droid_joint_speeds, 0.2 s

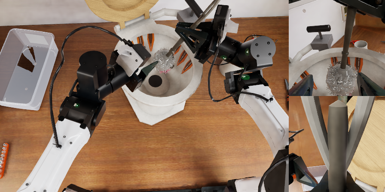R joints 6 89 65 48 -59 21, 400 -62 412, 38 90 20, 92 -39 -3, 11. L joints -22 74 64 -2 28 17, 364 21 341, 62 -76 -22, -79 -60 -15, 51. Camera 21 54 901, 38 -3 -92, -5 -100 1

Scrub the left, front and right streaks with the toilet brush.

[0.02, 0.06, 0.00, 0.05, -0.10, 0.00, 1.00, -0.03, 0.10, 0.09, 0.02, 0.05, 0.01, 0.47]
